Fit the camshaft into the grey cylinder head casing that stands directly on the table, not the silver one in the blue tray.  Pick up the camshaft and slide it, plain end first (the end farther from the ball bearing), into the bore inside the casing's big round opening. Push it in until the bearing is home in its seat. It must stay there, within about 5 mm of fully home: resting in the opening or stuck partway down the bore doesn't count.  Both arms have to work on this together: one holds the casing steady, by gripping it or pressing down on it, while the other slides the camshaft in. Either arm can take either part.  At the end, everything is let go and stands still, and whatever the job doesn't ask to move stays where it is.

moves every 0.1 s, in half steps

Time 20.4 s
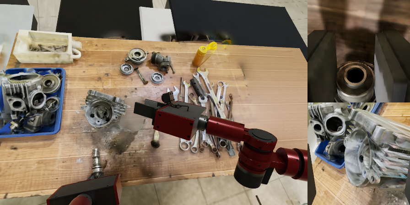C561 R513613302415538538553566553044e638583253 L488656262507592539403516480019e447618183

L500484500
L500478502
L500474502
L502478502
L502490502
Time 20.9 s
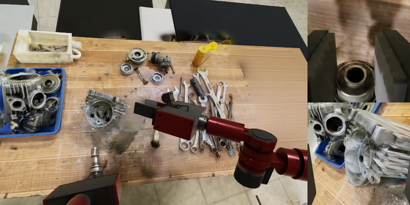C561 R513613302415538538553566553044e638583253 L488651261507592539403516480019e449616184

hold
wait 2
L500500500499496494490e500500500
L503498503494486481490e497498503
L504492509486472464490e495496507
L506480519481460449490e494496510
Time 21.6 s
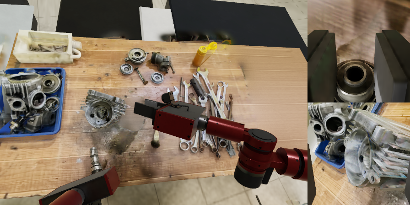C561 R513613302415538538553566553044e638583253 L489650263521592534413533463019e448616185

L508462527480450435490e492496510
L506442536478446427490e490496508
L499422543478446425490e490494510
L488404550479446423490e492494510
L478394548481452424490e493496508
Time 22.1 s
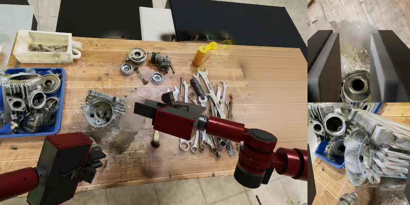C561 R513613302415538538553566553044e638583253 L489629273564567538481561423012e446615188

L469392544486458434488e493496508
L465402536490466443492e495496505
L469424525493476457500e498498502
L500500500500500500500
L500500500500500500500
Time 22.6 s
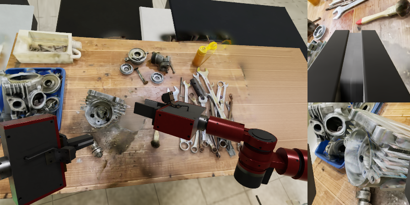C561 R513613302415538538553566553044e638583253 L484613279575546548517556419000e444614189

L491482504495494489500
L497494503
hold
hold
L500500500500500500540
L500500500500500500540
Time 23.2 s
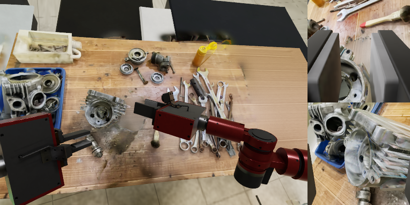C561 R513613302415538538553566553044e638583253 L483612280575545549520554419025e445614189

L500500500500500500529
L500500500500500500509
hold
hold
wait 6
L506508499498502502500e500500500
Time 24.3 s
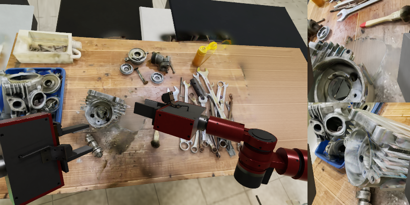C561 R513613302415538538553566553044e638583253 L484612280575545548520554418044e445614189

L525528494497510515500e502496508
L548552485497520531500e503492516
L558570477495528544500e503488522
L555584470496532558500e504482528
L538588469501534569500e507480531
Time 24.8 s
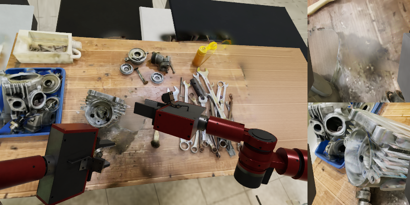C561 R513613302415538538553566553044e638583253 L496630274558575530478550416044e446611195

L517584474506534574500e509476531
L493572485511534577500e509476531
L474552495515530577500e508474529
L463530508520524571500e509478525
L462512514519520559500e508480519
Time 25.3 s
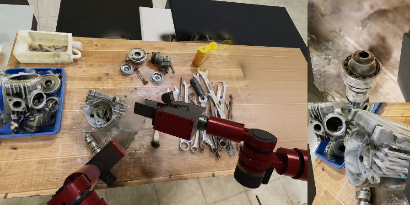C561 R513613302415538538553566553044e638583253 L490645272503594533429525434044e448605202

L468500515514516546500e507484515
L482496512510508527500e506488509
L495496505504502509500e503496503
hold
hold
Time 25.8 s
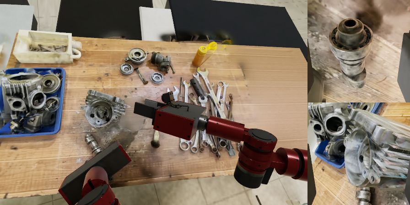C561 R513613302415538538553566553044e638583253 L487645274488592538422516439044e449603204

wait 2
L502510502
L505520505
L505522503500500500493
L505522503500498500493
L505522503500498500494e515504486
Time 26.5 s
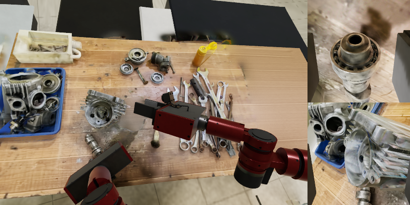C561 R513613302415538538553566553044e638583253 L488650275488591539422516439037e449603203

L505518503500500502495e517506486
L506516499
L502512502
L500514502500498500495
L498516502500498500495
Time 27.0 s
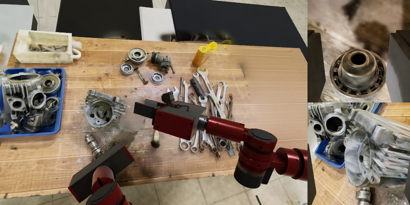C561 R513613302415538538553566553044e638583253 L489654276487591539423516439031e452603202

L498514502
L498512502
L498512502
L498508500e506504490
L498502500500500500490e506504490
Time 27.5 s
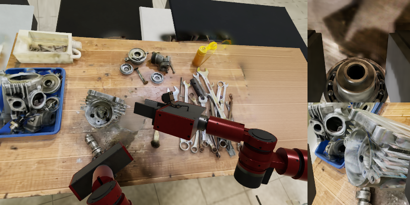C561 R513613302415538538553566553044e638583253 L488656277487591539423516439027e452603201

L502502498500500498490
L500500500500500500484
L500502500500500500485
L500500500500500500486
L500500498500500500491
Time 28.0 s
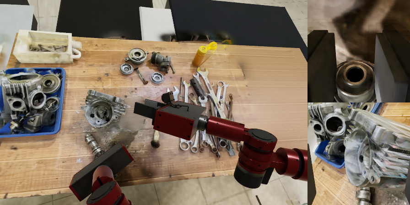C561 R513613302415538538553566553044e638583253 L489656277488591539423516439019e452604201

L500500500500500500491
L500494500500500500491
L500486500
L500478500
L502472502
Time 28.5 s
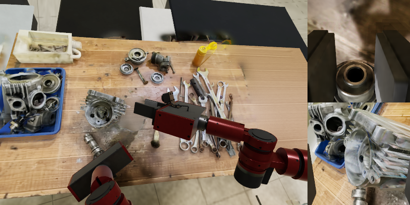C561 R513613302415538538553566553044e638583253 L488653276487591539423516438019e452603201

L502478502
L500490502
hold
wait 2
L508498500501498494490e500502498
L528496498499492478490e498506492
